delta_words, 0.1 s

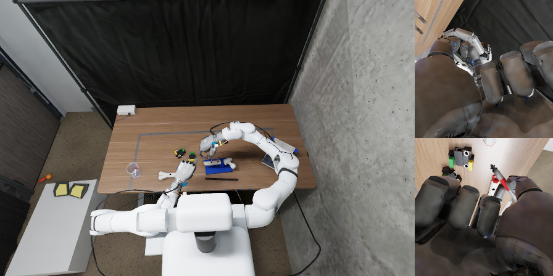R -25 1193 619, 1 97 -23, 88 -12 -46, 5, tips -55 -157 227, -54 -169 228, -30 -144 134, -9 -147 131, 10 -154 123. L -84 1153 573, 17 60 78, 13 -80 59, 16, tips -58 155 221, -57 179 222, -30 153 127, -9 155 123, 10 161 115. Camera 1392, -1 84 54, 100 1 0

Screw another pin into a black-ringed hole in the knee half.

R left 18 up 3 near 1 tipnear 1 close 2t500500500 L left 6 up 2 near 5 tipaway 2 ccw 1 tipright 2 open 2t500500500i500500500
